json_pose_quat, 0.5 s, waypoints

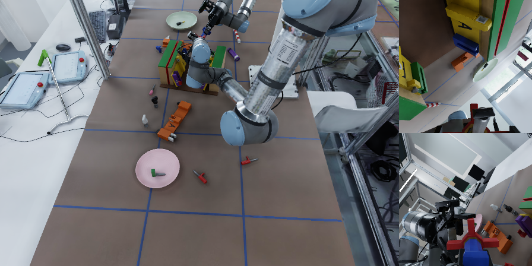R 398 -75 266, 41 90 -16, 41 -34 -85, 26. L 423 -23 254, 5 -90 -42, 77 -23 59, 83. Camera 377 1112 1026, 3 -58 -82, -100 -4 0
{"right": {"position": [0.398, -0.075, 0.266], "rotation": [0.574, -0.761, -0.043, -0.301], "gripper": 0.026}, "left": {"position": [0.423, -0.023, 0.254], "rotation": [0.494, 0.757, 0.374, -0.209], "gripper": 0.083}}

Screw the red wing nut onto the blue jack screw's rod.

{"right": {"position": [0.400, -0.071, 0.265], "rotation": [0.642, -0.675, 0.361, 0.040], "gripper": 0.000}, "left": {"position": [0.423, -0.023, 0.255], "rotation": [0.494, 0.757, 0.374, -0.208], "gripper": 0.044}}
